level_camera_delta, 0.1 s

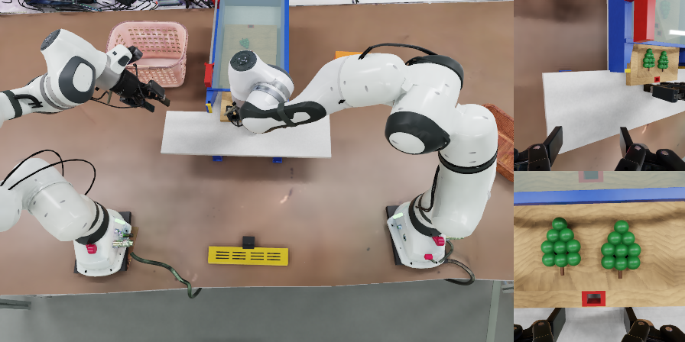R -42 1127 631, 0 100 3, 100 0 -4, 66. L -315 1000 627, 53 85 -2, 85 -53 -3, 66. Camera 1267, -1 93 38, 100 1 0

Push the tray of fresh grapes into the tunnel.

R494502542496498499499 L500500500500500500499
